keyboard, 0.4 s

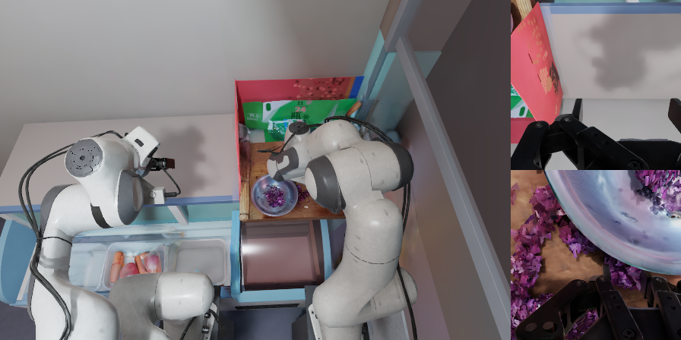R 127 1120 619, 0 100 0, -93 0 37, 32. L -313 731 448, 0 88 48, -100 2 -3, 87. Camera 1136, -2 86 51, 100 2 0

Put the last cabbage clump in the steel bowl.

R> r3
